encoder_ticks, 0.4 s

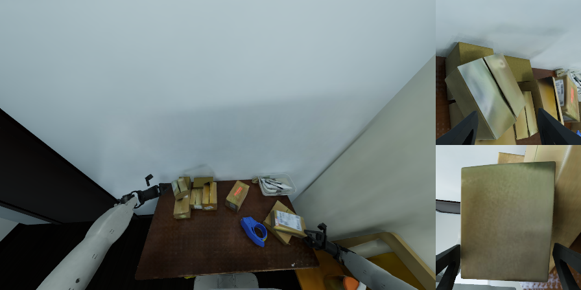R joints 7 -51 36 51 -88 -27 82, 330 -429 82, 53 85 -2, 8 -7 -99, 89. L joints -10 45 -4 -89 72 35 20, 545 379 222, 66 -57 -49, -15 -74 66, 55. Torso joints -100. Base. Camera 156 61 932, 74 0 -67, 0 -100 0
2133,1473,2463,2631,1045,1744,2980,89,1930,2557,2005,1039,2867,2442,2277,55,-100,0,0,2048

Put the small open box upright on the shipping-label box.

2148,1454,2460,2637,1041,1743,2979,90,1930,2565,1993,1036,2879,2430,2272,56,-100,0,0,2048
